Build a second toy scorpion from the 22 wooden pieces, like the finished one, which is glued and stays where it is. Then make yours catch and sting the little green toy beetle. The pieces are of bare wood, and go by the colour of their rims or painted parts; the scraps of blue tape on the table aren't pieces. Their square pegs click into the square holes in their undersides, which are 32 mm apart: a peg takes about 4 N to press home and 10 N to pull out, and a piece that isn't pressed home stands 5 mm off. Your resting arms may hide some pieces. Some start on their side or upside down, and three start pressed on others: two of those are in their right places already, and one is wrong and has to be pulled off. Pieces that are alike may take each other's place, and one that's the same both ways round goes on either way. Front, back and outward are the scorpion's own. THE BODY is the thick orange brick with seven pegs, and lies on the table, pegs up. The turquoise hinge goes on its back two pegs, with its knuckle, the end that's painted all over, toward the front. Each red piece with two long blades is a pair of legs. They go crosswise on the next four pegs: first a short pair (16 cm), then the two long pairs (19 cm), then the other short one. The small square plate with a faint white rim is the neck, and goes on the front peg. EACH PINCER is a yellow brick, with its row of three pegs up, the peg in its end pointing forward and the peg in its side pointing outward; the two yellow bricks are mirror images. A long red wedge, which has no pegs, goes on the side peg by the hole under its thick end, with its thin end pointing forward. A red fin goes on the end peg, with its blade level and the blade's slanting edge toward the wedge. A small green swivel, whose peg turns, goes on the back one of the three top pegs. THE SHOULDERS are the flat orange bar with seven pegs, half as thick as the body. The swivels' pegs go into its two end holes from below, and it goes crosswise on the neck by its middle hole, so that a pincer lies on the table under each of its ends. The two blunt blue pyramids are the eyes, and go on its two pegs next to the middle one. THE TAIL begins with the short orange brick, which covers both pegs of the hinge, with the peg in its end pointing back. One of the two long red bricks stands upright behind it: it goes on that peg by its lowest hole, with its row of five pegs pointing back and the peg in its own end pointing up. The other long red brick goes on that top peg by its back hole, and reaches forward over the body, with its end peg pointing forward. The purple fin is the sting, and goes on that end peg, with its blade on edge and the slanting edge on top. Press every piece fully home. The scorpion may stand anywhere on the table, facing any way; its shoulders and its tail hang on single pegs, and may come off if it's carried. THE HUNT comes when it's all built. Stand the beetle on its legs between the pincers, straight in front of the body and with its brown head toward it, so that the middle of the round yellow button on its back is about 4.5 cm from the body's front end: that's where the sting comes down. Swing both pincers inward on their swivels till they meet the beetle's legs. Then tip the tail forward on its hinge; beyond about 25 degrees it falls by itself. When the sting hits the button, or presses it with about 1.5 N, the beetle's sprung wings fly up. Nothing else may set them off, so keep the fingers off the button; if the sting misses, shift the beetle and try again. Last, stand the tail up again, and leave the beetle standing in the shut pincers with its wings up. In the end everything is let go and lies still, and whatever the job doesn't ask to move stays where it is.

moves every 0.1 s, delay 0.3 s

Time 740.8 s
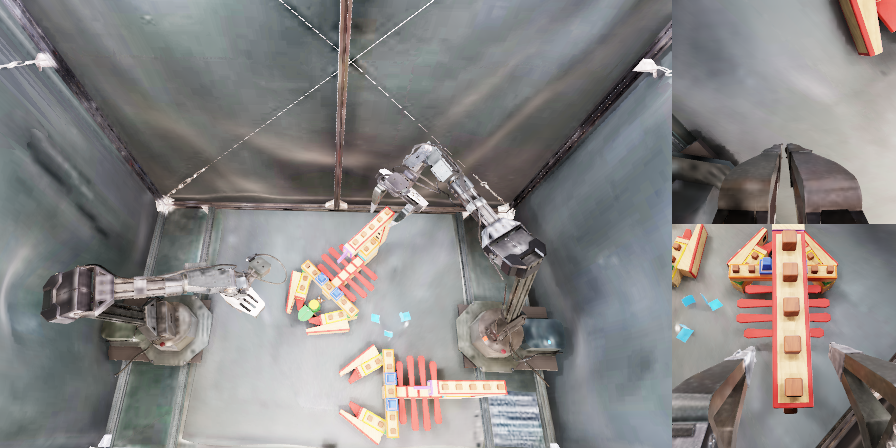C564 R534744369450571450429500570055 L438785320499600499418500558002

hold
hold
hold
hold
hold
R498503498
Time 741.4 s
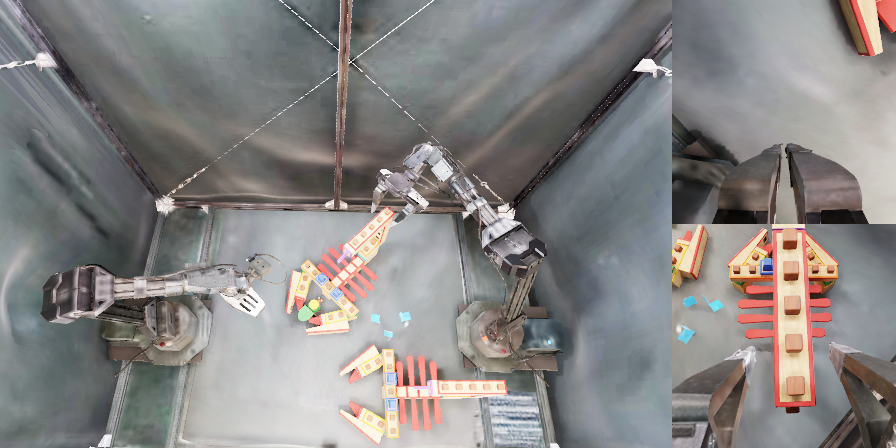C564 R535744369450570449429501571055 L438785320499600499418500558002

R495506496
R492509493
R489512489
R489511489
R490511489
R492508492
R494505494
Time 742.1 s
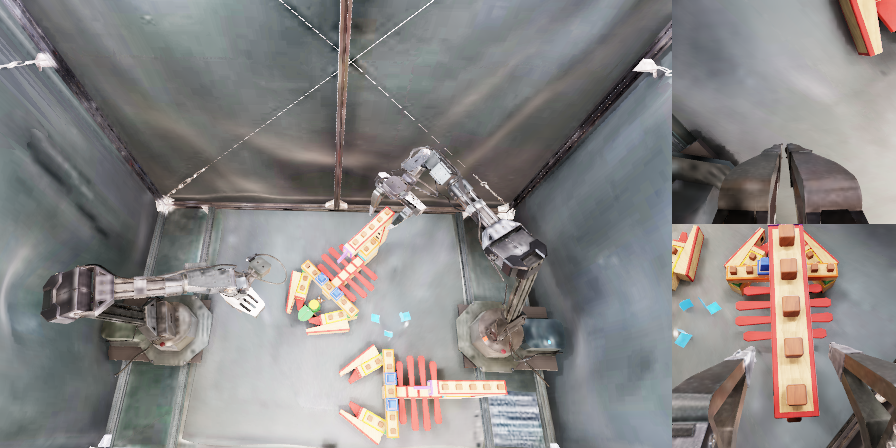C564 R533747368449570450431502572055 L438785320499600499418500558002

R495503495501499500495
R496500496501499501495
R497501496501499501493
R498500497501499500493
R498500497500498500493
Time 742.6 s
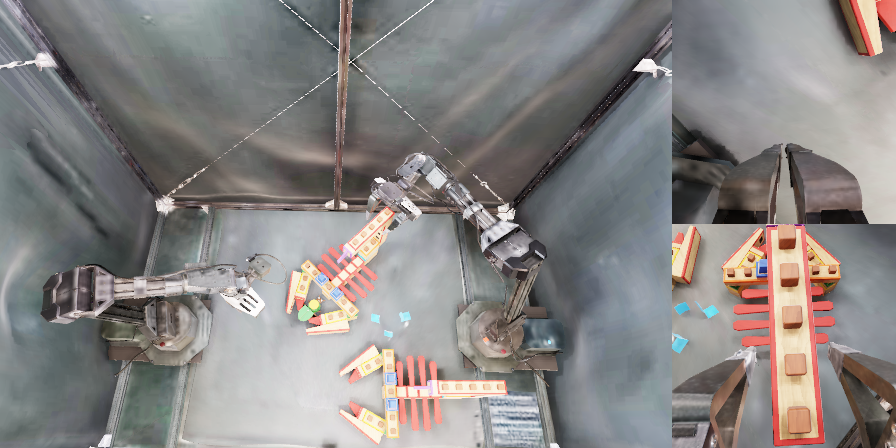C564 R531750366449570450431502573053 L438785320499600499418500558002

R498500497500498500493
R498500497500498500493
R497500498501498500493
R498499498501499501493
R497500498501499501493
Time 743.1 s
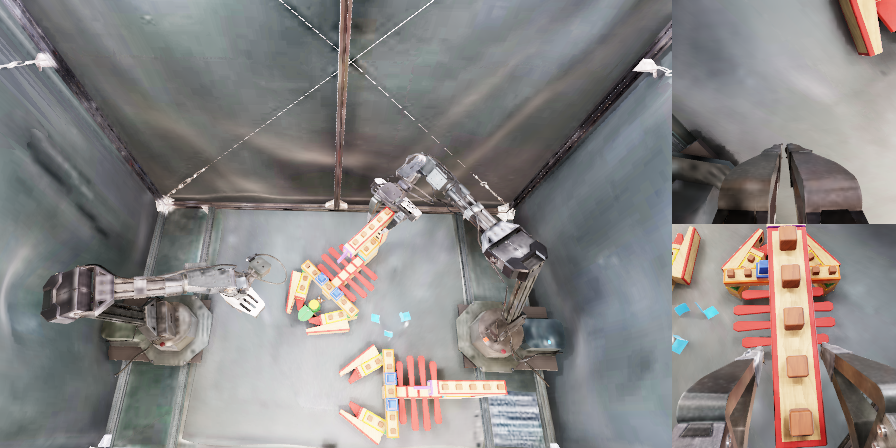C564 R531750366449570450432501573041 L438785320499600499418500558002

R498501498500499500493
R498500498500498500493
R498500497501498500493
R498501498500498500495
R498500497500498500495
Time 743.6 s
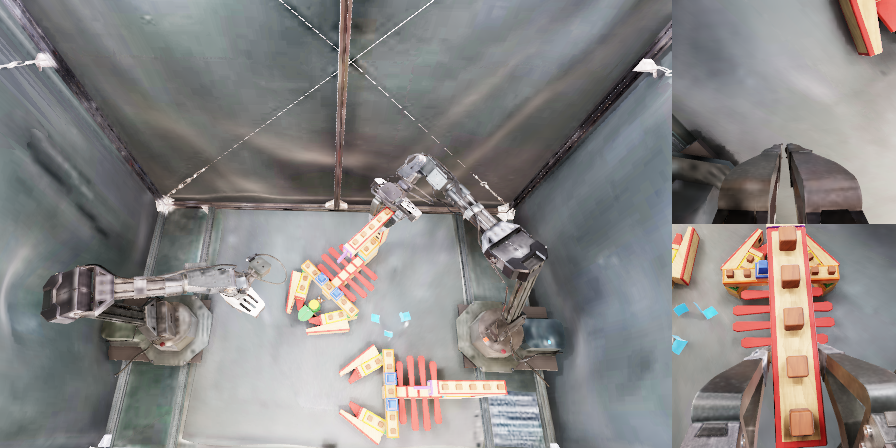C564 R531750366449570451432501573031 L438785320499600499418500558002

R496500496501498499506
R494500494502498499500
R490499489504498497500
R486499486505498495500
R482500481506498494500
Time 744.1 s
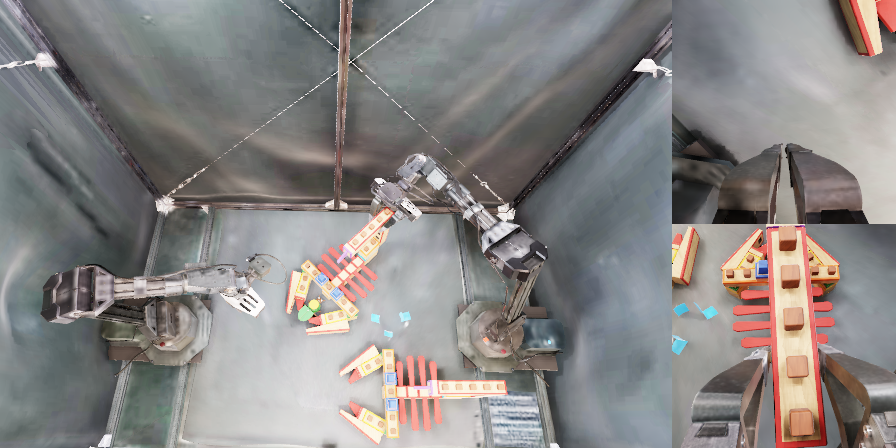C564 R531750366449570451432501573031 L438785320499600499418500558002

R478499478508498493500
R475501475509497492500
R474503474509497492500
R473507474510497491500
R474509475510497491500
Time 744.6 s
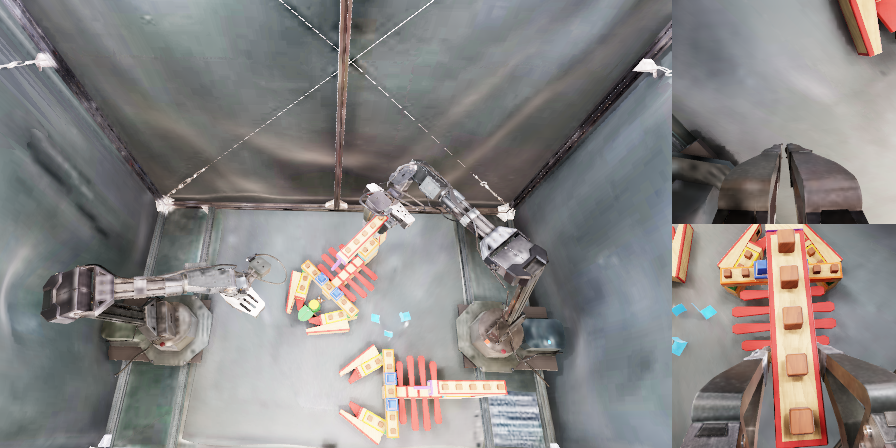C564 R525750359456579458433502574031 L439785320499600499418500558002

R475512475510497491500
R475513476510497491500
R475516478510498491500
R475519478510497491500
R476520479510497491500
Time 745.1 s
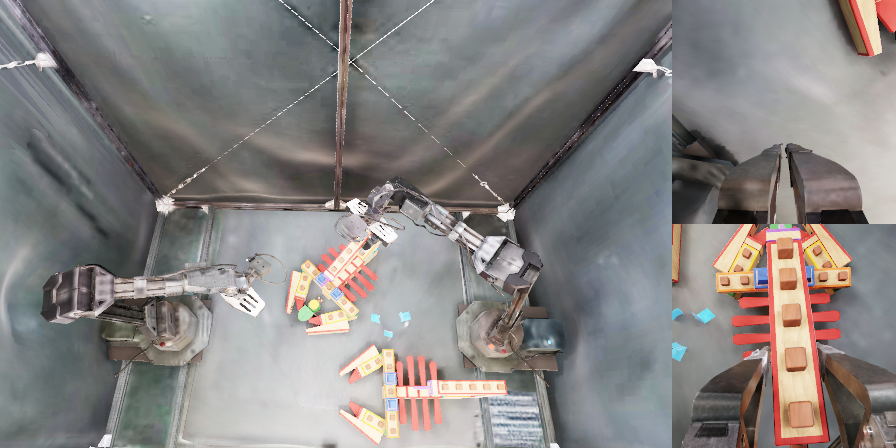C564 R516752350466589468432501574031 L439785320499600499418500558002

R477522480509497491500
R480522483509498491500
R481523485509498491500
R483522486508497492500
R485522488507498492500
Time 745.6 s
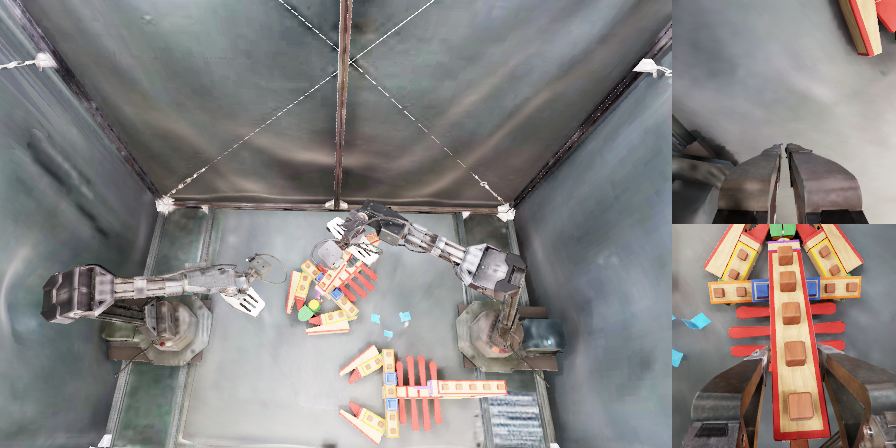C564 R508759342479596480432500574031 L439785320499600499418500558002

R488521490507498493500
R489519492507498494500
R491518493506498494500
R492515496505498495500
R493514496504498495500
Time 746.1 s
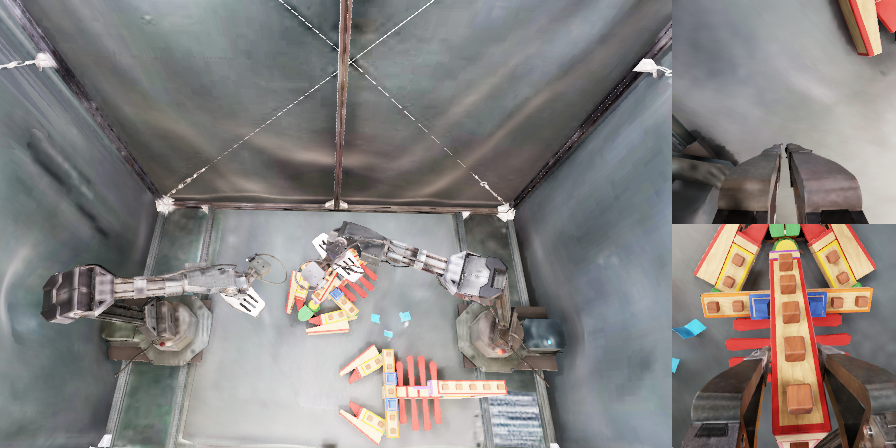C564 R502766336489599490432500573031 L439785320499600499418500558002

R494514497504499496500
R494515495503499496500
R494516495502498497500
R494514494502498497500
R496515493501497497500
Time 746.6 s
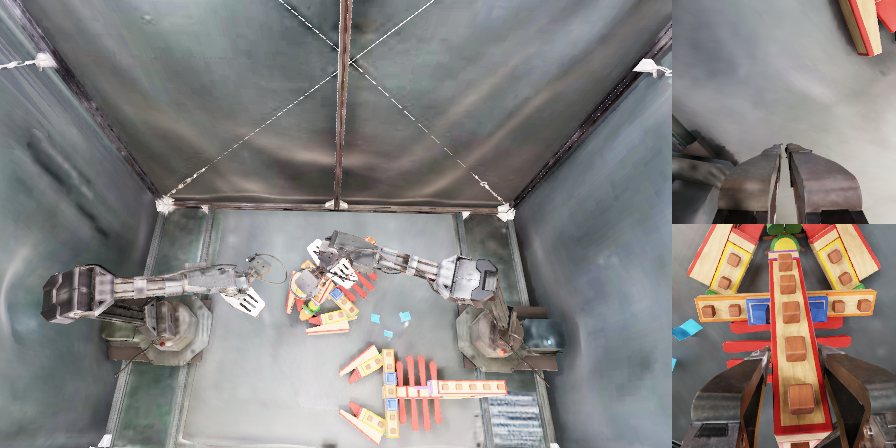C564 R500769335494600495432499574031 L439785320499600499418500558002

R496515493500497497500
R496515493500497497500
R497513494499497498500
R498511495499497499500
R500506496497497500500
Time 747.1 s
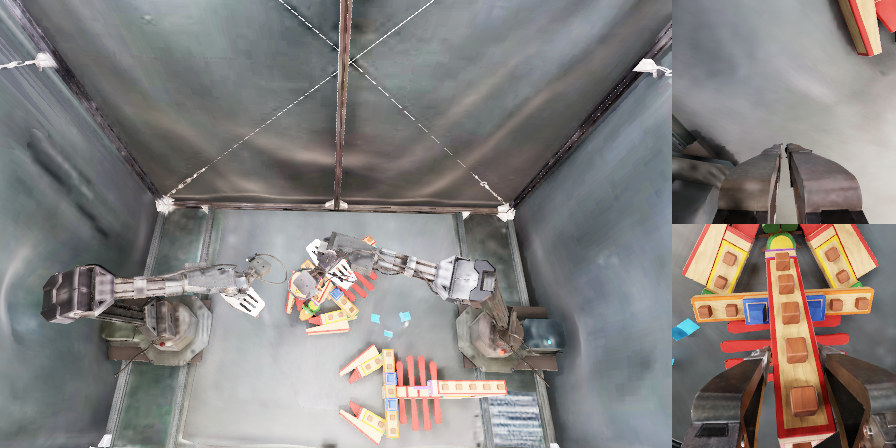C564 R500769336495600497433499574031 L439785320499600499418500558002

R502501499496498502500
R506494503495498504500
R509489506494498505500
R512483512493498507500
R514479515492499509500
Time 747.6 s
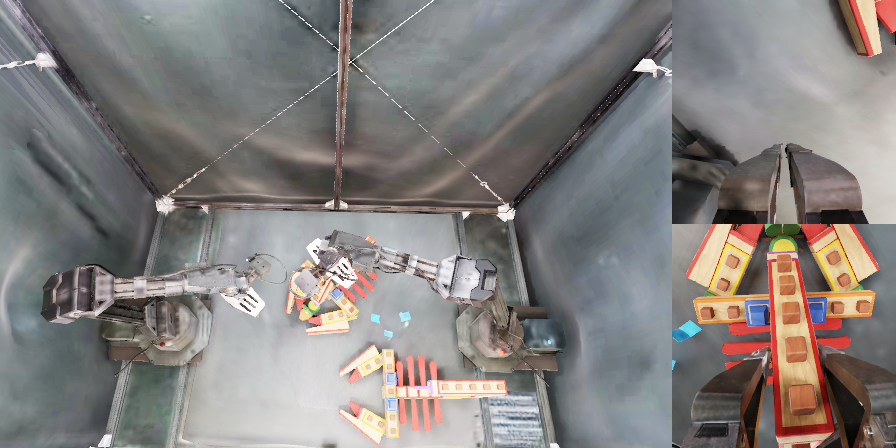C564 R500769335493600493432500573031 L439785320499600499418500558002

R517477519492500509500
R519477521492500509500
R520478522493501509500
R521480522492501509500
R521482523492501509500
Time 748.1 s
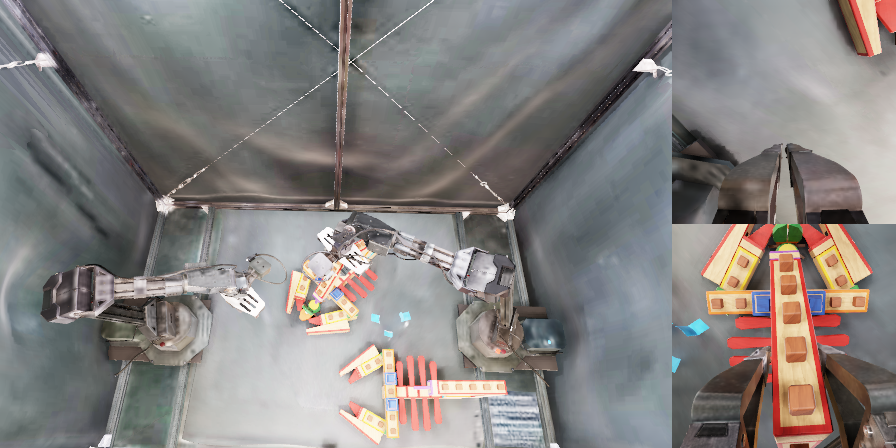C564 R505762339482596480430501572031 L439785320499600499418500558002

R522485523492500509500
R522487523492500509500
R523489523492500508500
R522491522493500508500
R521493521493500507500
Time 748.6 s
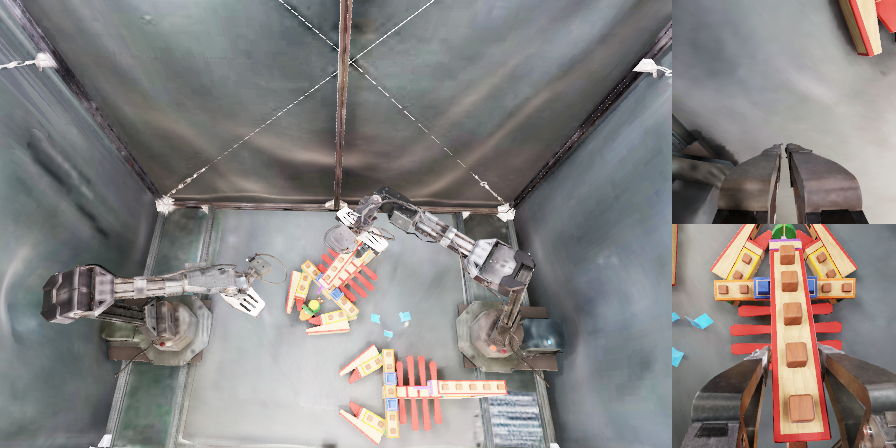C564 R513754348468589468430501572031 L439785320499600499418500558002

R520496520493500506500
R518496518494500506500
R516499516494500506500
R514499514494500506500
R509500509496500503500
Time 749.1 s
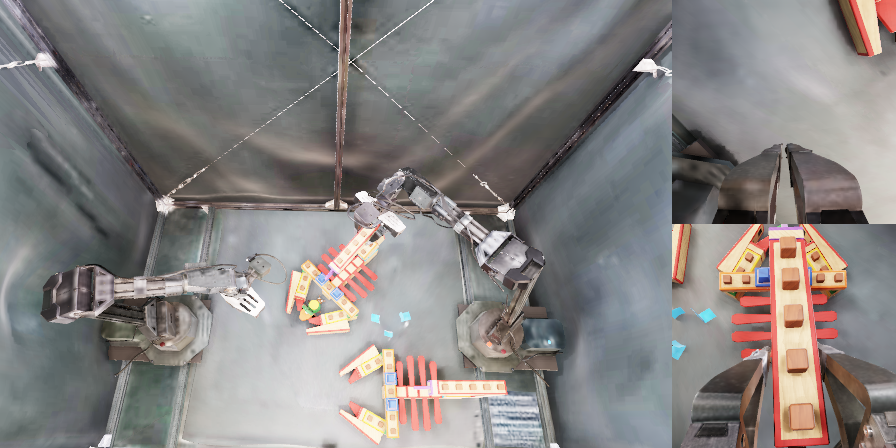C564 R522750357458581459431501572031 L439785320499600499418500558002

R507501508496499503500
R506502507496499504500
R505503507496499503500
R505503507497499502500
R504503506497499502500
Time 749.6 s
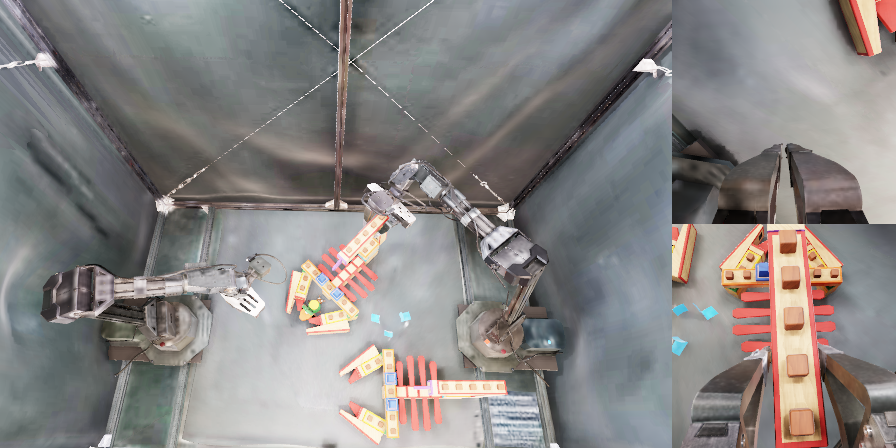C564 R527749361453575454431500572031 L439785320499600499418500558002

R504503506497499502500
R504503506497499503500
R505503507497500503500
R504503506497500502500
R503503506
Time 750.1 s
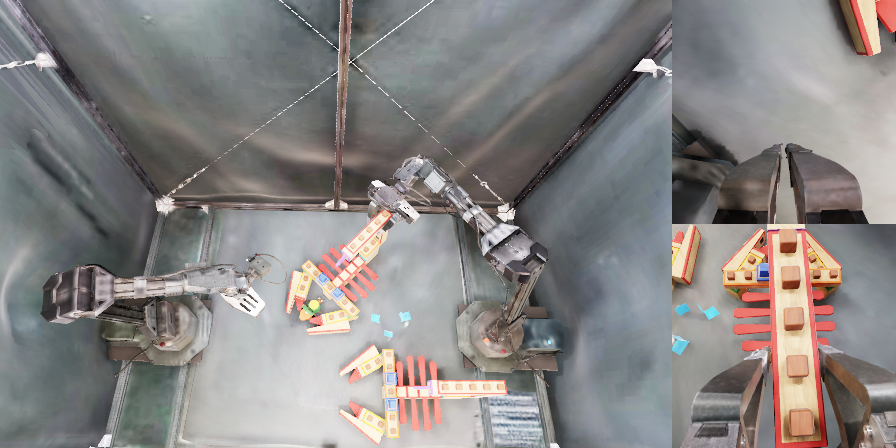C564 R530749364450572451431501572031 L439785320499600499418500558002

R501503504
R500502503
R500502503
R500503503
R500503503
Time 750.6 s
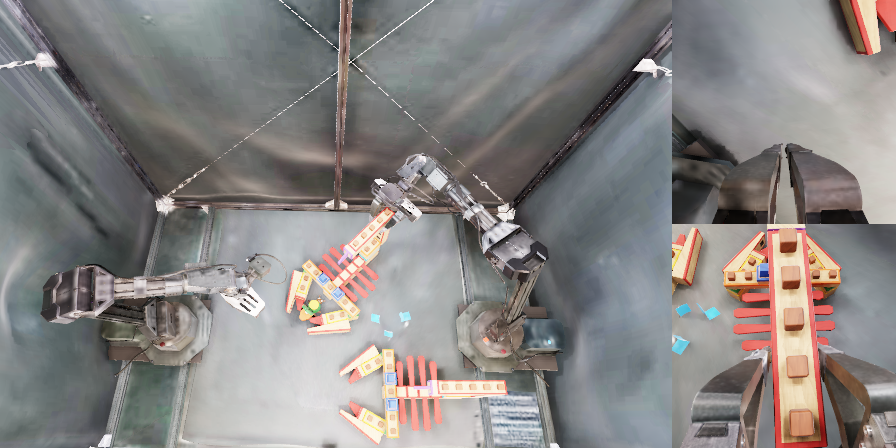C564 R531750365449570450431501572031 L439785320499600499418500558002

R500503503
R499503502
R500502503
R500503503
R500502503
R500503503
R500502503
R500503503
R500502502
R499502502
R499502503
R500502502
R500502503
R500503503
R499502502
R500503503
R500502503
R500502502
R500502502
R499502503
R500502503499499501525
R499502502499499501525
R500503503500499501517
R499504502
R499503502
R499504502
R498503502
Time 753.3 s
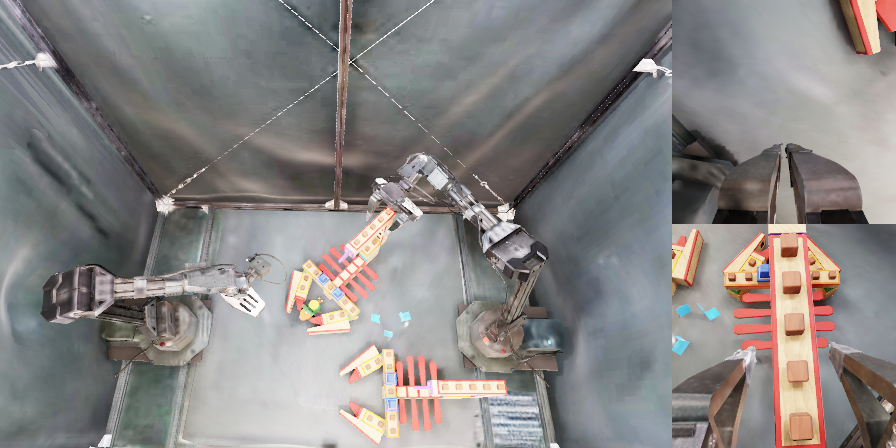C564 R531749365448569450431501572056 L439785320499600499418500558002

R501500505
R504497507
R508490511
R512486516
R513481509500498500500
R511477502500497500500
R507472481502493500500
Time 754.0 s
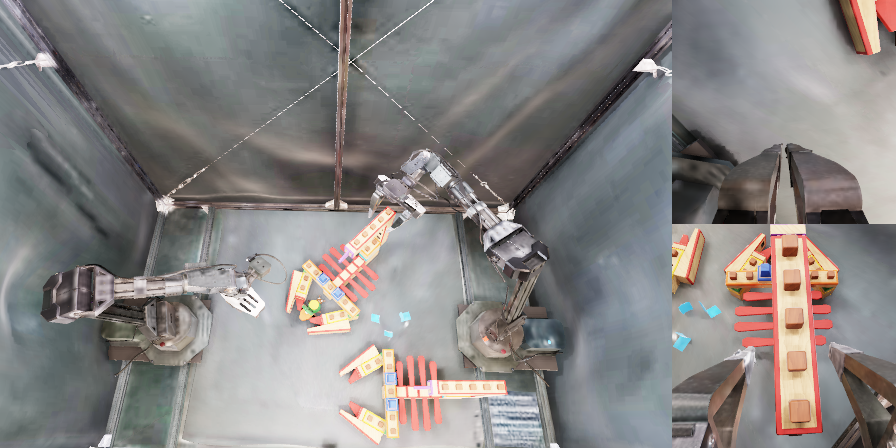C564 R534745368448569450430499572056 L439785320499600499418500558002

R505466464504489502500
R506462452505487503500
R506465445504485502500
R507472450504486502500
R508477456503488502500
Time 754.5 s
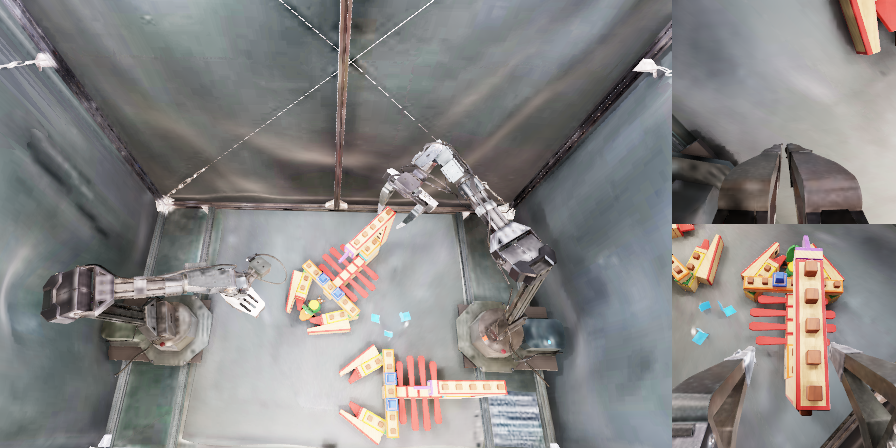C564 R538734362451570448425497567056 L439785320499600499418500558002

R509481461503490502500
R506490475501493501500
R507492475501493500500
R510491471501492500500
R512488465502490501500
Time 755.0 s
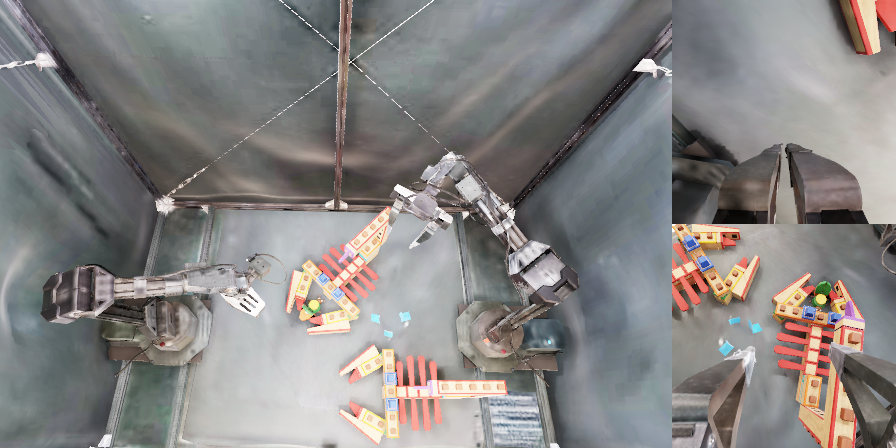C564 R543721341457572445416490553056 L439785320499600499418500558002

R508493475501492500500
R511501476500494500500
R517508473499496499500
R512507480499497499500
R502516501497502498500
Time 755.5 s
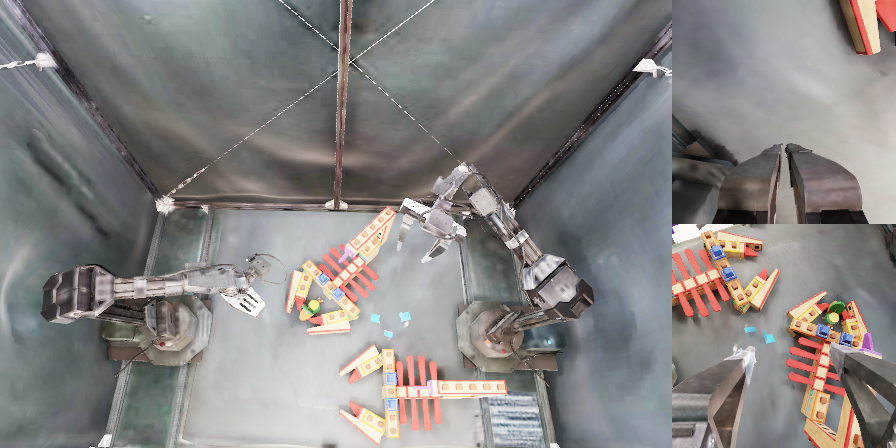C564 R547716331461573443412488545056 L439785320499600499418500558002

R493528520495507496500
R492528523495508496500
R493532527495509496500
R493534529494509496500
R494528523495506496500
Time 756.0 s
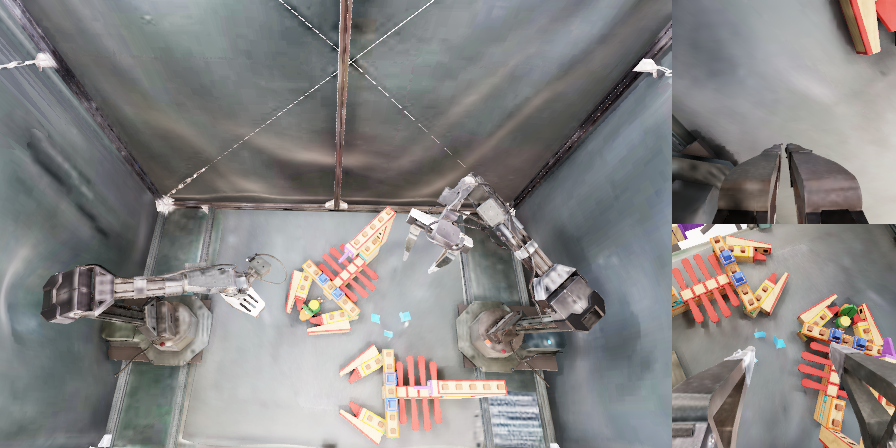C564 R551720327460572443413490548056 L439785320499600499418500558002

R497528521495506496500
R497531521495506496500
R498535522496507496500
R499533519496506497500
R499525512497503498500
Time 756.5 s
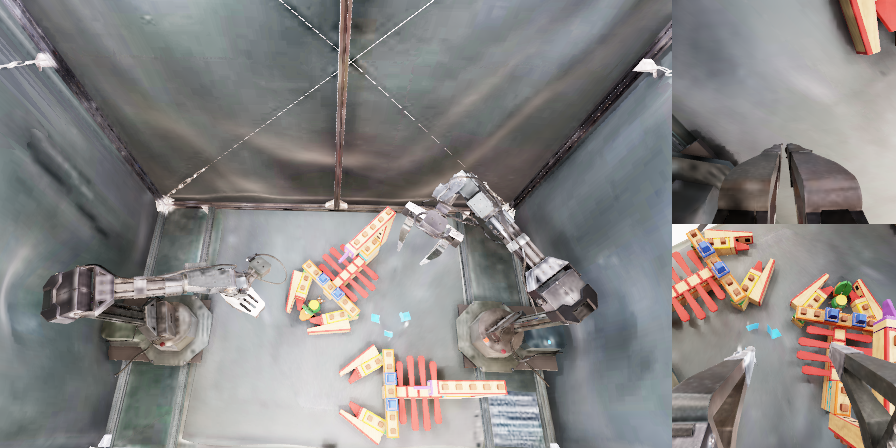C564 R549730336456570444419495559056 L439785320499600499418500558002

R499523509497501498500
R499522506
R499522505
R500517505
R499515504
